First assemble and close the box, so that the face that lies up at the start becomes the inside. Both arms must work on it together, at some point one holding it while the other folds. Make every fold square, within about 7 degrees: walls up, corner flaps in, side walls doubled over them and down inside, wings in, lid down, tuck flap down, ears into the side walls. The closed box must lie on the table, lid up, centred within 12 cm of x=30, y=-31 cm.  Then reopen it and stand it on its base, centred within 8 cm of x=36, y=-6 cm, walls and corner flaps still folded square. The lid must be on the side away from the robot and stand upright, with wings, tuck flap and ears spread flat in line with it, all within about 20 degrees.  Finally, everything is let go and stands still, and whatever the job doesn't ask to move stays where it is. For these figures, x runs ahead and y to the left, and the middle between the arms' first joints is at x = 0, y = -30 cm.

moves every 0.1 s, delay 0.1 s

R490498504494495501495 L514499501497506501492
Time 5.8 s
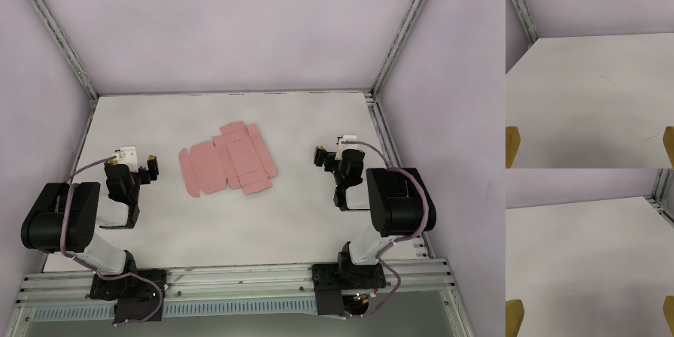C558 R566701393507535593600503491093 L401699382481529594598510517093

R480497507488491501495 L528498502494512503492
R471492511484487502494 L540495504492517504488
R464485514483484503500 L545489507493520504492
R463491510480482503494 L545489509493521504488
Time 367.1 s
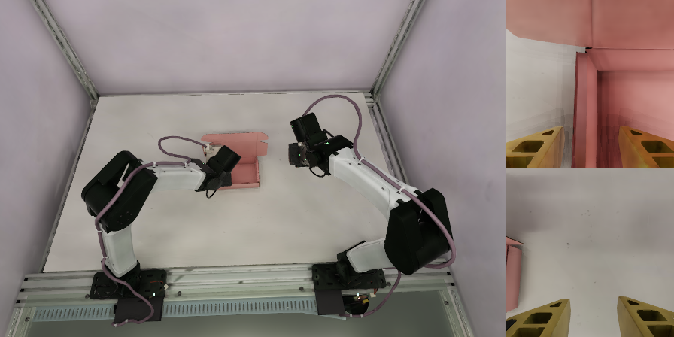C558 R533687377497582557600500506029 L466718378494581559600502507034

L501501500499501499488
L501501499499501499488
L501500499499500499494
hold
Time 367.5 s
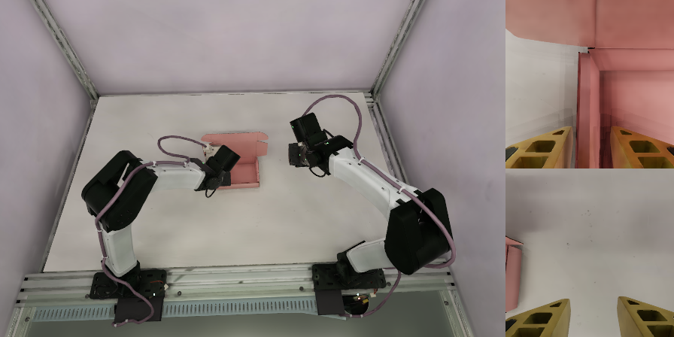C558 R533687377497582557600500506029 L465719378494581558600502506023

hold
hold
L500499500500500500488
L500499500500500500488
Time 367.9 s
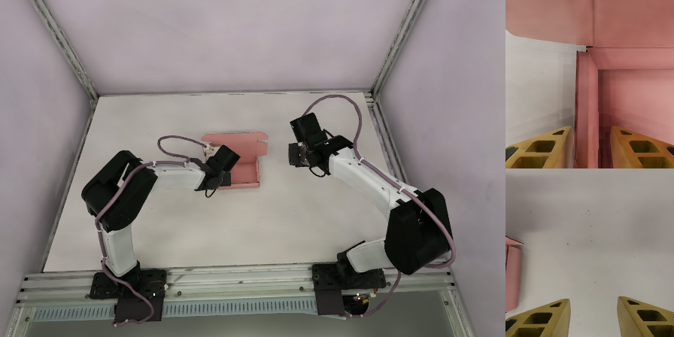C558 R533687377497582557600500506029 L466719378495582558600502506020

L500499500500500500494
hold
hold
hold
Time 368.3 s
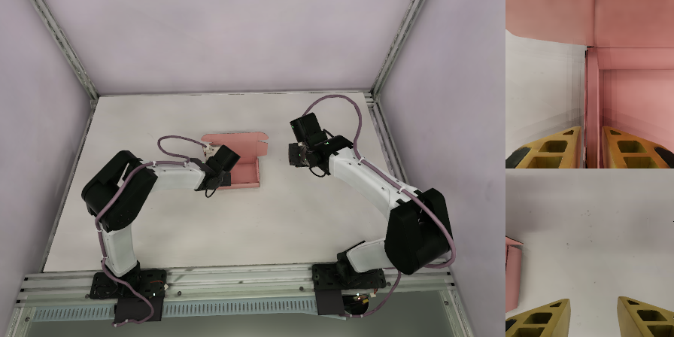C558 R533687377497582557600500506029 L466719378495582558600502506012

L500499500500500500489
L500499500500500500489
L500499500500500500495
L500499500500500500495
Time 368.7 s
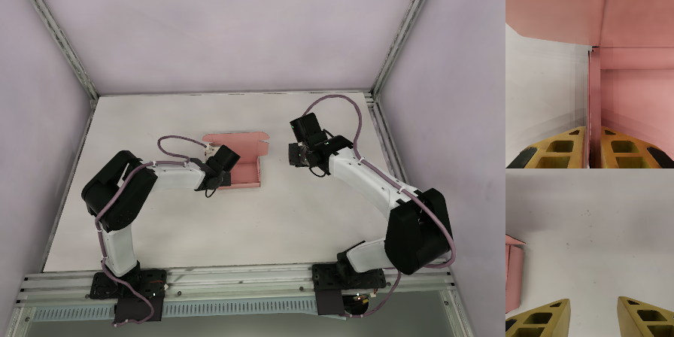C558 R533687377497582557600500506029 L466719378495582558600502506006

L500499500500500500495
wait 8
L486495500
L472490501
L469489500
L464490499
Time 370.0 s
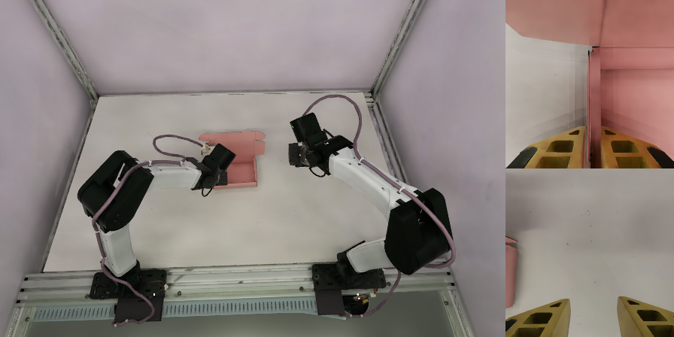C558 R533687377497582557600500506029 L461718378494582556600502508006

L466492499502503499495
L471495499502503499495
L471493503504503498495
L472492506505504497495
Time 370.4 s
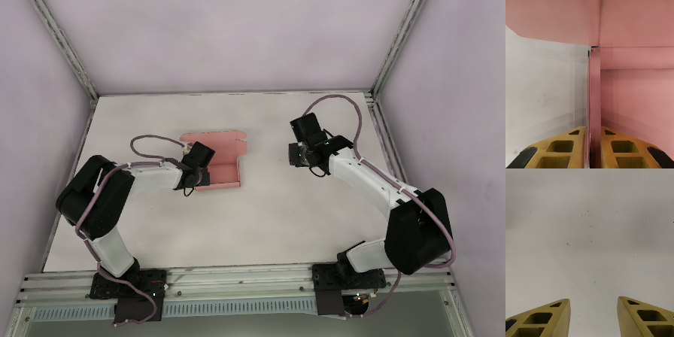C558 R533687377497582557600500506029 L447718376491584554599504509006

L475492505505504498495
L472492506505504498495
L471492506505505498495
L475492506505505497495
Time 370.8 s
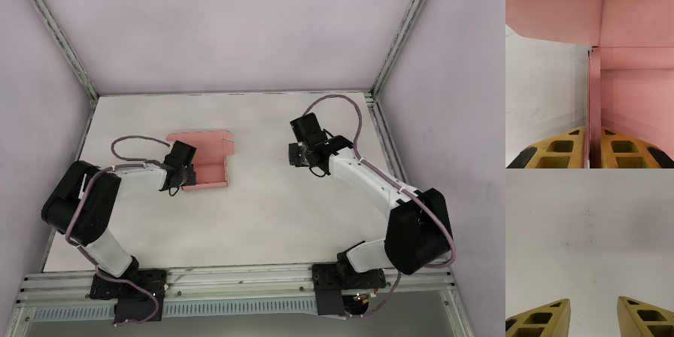C558 R533687377497582557600500506029 L436718376492584553599504510006

L473491507506505498495
L473492507506505498495
L477492506506505498495
L475491507506505498495
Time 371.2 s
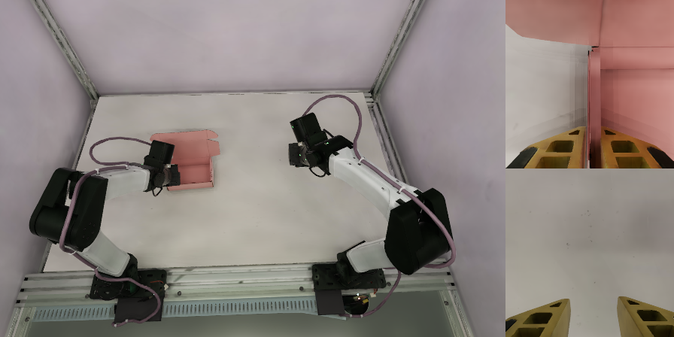C558 R533687377497582557600500506029 L424718375492585552599503510006

L477491507507506498495
L476491507507505498495
L487491507507506498496
L492493508507506499495
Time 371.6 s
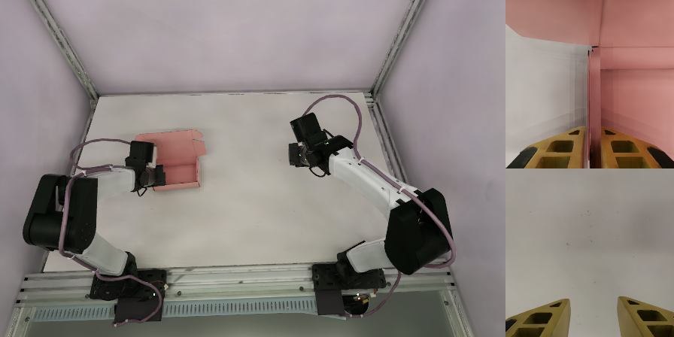C558 R533687377497582557600500506029 L413718375492585552599503511006

L494495508507506499495
L492496508507504499495
L492496508507504499495
L495497507506504499495
